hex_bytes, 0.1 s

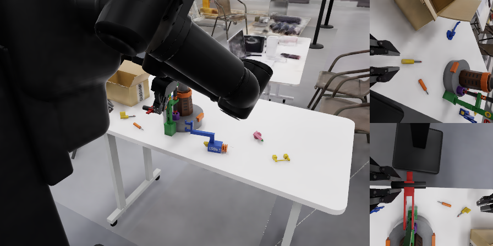R -89 450 833, -23 96 12, 47 0 88, 16. L -333 569 1063, 70 71 11, 16 0 -99, 23. Camera 631, 0 52 85, 100 1 0

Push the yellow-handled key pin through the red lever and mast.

800800800800800800FFF7FB807858800800800C77
